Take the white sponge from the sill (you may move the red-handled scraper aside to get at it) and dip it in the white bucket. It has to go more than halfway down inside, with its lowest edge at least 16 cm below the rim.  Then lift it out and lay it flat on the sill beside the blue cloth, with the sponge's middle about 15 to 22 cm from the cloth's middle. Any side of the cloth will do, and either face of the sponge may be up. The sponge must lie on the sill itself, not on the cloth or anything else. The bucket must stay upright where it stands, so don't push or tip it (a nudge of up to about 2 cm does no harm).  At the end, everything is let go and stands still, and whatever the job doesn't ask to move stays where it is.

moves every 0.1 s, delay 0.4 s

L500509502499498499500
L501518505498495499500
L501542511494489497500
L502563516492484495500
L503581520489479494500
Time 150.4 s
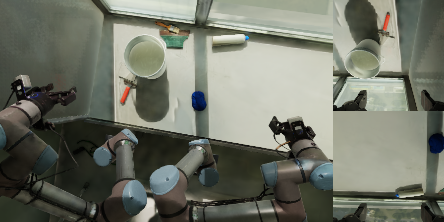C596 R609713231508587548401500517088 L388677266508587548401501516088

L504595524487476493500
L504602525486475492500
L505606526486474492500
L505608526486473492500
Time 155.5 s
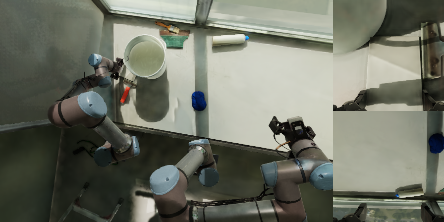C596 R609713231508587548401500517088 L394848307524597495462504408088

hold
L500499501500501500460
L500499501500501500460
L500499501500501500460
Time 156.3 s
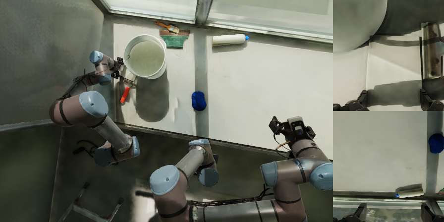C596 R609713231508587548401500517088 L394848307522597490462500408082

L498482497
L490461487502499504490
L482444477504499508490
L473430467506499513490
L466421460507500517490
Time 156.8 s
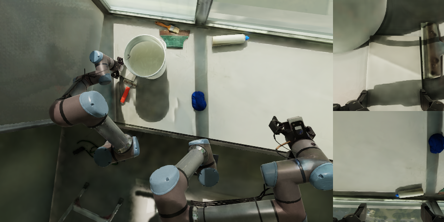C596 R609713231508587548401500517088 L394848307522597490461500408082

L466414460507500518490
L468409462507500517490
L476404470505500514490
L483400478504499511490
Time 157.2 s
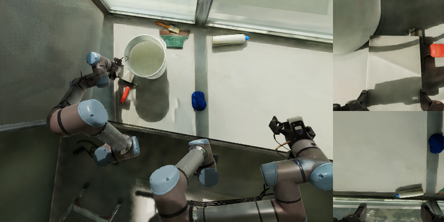C596 R609713231508587548401500517088 L391836303517598493462500408082

L489396486503499507490
L494393491502499505490
L498391496502500504490
L501391498502500503490
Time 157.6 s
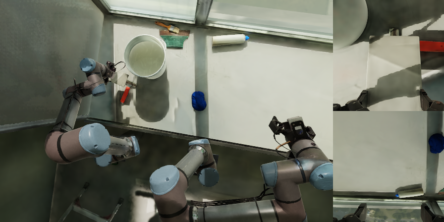C596 R609713231508587548401500517088 L383814295503600499461500408082

L510400503502500503490
L518409507502500504490
L532426514502499504490
L545441521502499505490
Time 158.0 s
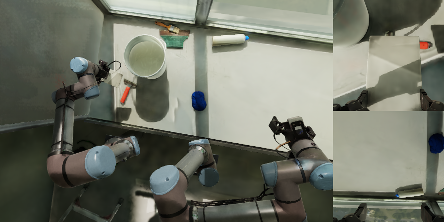C596 R609713231508587548401500517088 L381789292498600501462500408082

L561460530502499505490
L574476536502499506490
L585489542502499506490
L592497545502499507490
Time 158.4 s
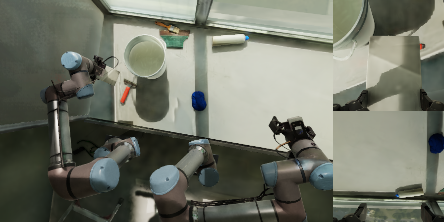C596 R609713231508587548401500517088 L385767294495600502461500408082

L596502547503499507490
L599504548503499507490
L594505545503499507490
L588506542503499506490
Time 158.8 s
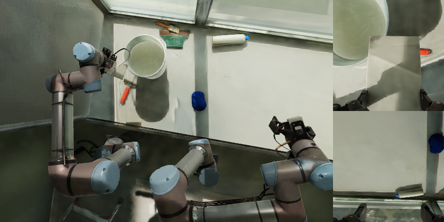C596 R609713231508587548401500517088 L401759302490599504462500408082

L570505533502499505490
L554505526501499504490
L535504517
L521503510
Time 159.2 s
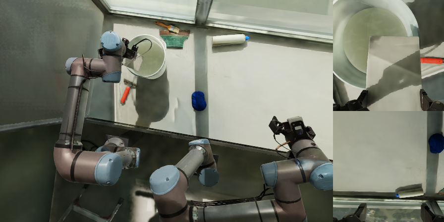C596 R609713231508587548401500517088 L424759313484599506462500407082

L511502505
L505501502
L502501501
hold
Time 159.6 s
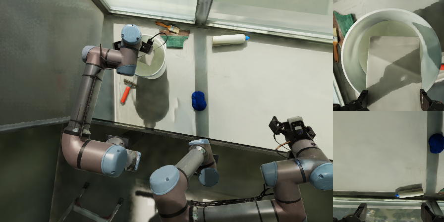C596 R609713231508587548401500517088 L438760320481598507463500407082

hold
L498500499
L498500499
L498500499
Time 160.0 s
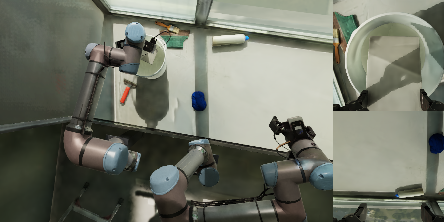C596 R609713231508587548401500517088 L441761321480598507463499407082

hold
hold
hold
hold
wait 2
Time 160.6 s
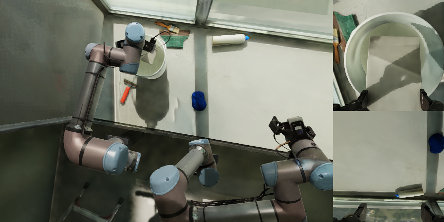C596 R609713231508587548401500517088 L440761321480598507463499407082

hold
L500506500
L500513499
L500529498
L500544498
L500558498
L500567498
L500571499
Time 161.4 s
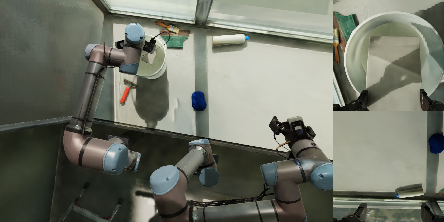C596 R609713231508587548401500517088 L440762321480598508463500407082

L500574499
L500575499
L500576499
L500575499
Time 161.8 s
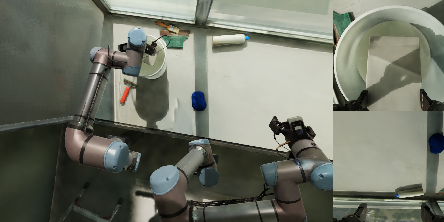C596 R609713231508587548401500517088 L440773321480598508463500407082

L500574499
L500567499
L500560499
L500547498
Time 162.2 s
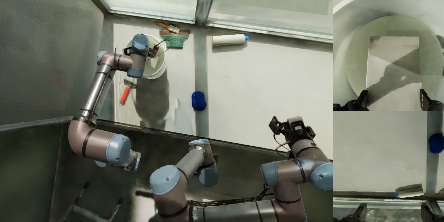C596 R609713231508587548401500517088 L440791321480598508463500407082

L500536498
L500524498
L500515499
L500509499
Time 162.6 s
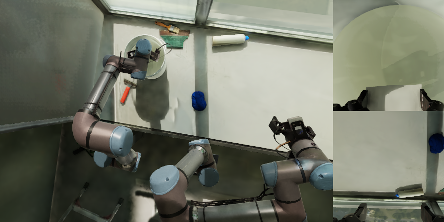C596 R609713231508587548401500517088 L440807321480598508463500407082

L500506499
L500504499
L500503499
L500502499
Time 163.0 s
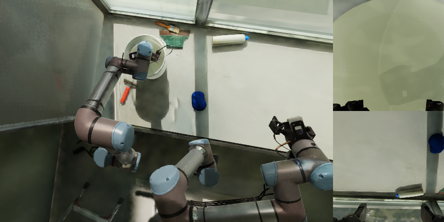C596 R609713231508587548401500517088 L440813320480598508463500407082

hold
hold
hold
hold
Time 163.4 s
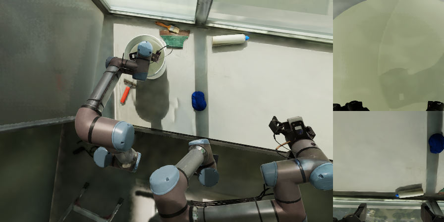C596 R609713231508587548401500517088 L440814320480598507463500407082

hold
L500490500
L500481500
L500456500
L500432502
L500412502
L500399501
R495505501500498500500 L500391501
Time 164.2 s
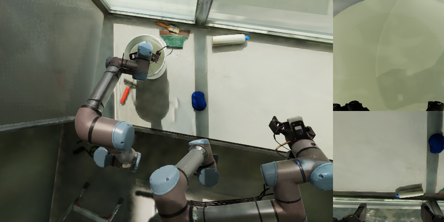C596 R609713231508587548401500517088 L440813320480598507463499407082

R490510501501496500500 L500387500
R475524502501491501492 L502389497
R461536504502486501492 L503392493
R445551506503481502484 L511410478
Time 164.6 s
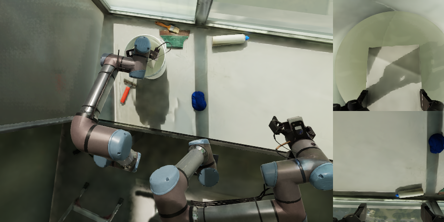C596 R609713231508587548401500517088 L440795320480598507463499407082

R433562507504476502484 L518428463
R425569507505473503483 L529453442
R421573507505472503485 L538473426501499499490
R419575507505471503483 L544488413
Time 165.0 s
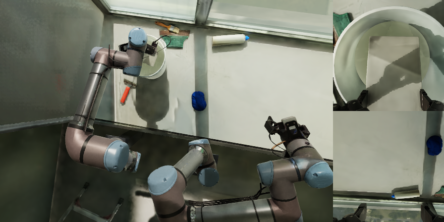C596 R604717232505587549401500511084 L441769320480598507463499407082

R418576507505471503485 L547498406
R417577507505471503484 L549503403
R417577507505471502485 L549505401
R417577507505471502484 L547511405500499499490
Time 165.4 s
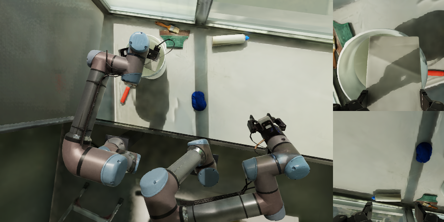C596 R587733234492585552401497490068 L447756308480598507464499407082

R417577507505470502485 L545517409
R417577507505470503483 L541528419499499496490
R417577506505470503484 L537538427498499494490
R417578506505470503483 L531553440498499492490
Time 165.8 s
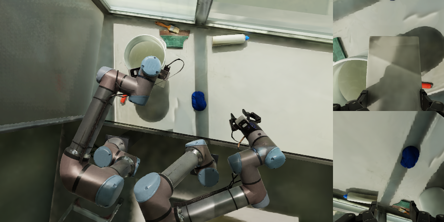C596 R568751236478583552406496466053 L458756285480598507464500407082

R416577506505471503484 L525565450497499490490
R416577505505471503483 L519579463496499487490
R416577505505471503484 L514590473495499485490
R416577504505470503483 L511599481494500483490
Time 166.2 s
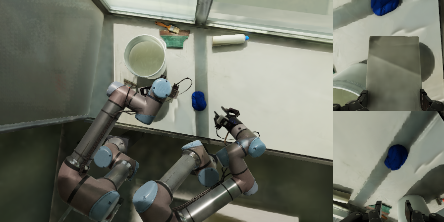C596 R548770238464580548417496444038 L468763265483598506465500406082

R416577504505470503485 L508605486494500483490
R419575504504472503484 L507608488494500482490
R422572504504474503485 L506609489494500482490
R428569505504478502489 L505610489494500482490
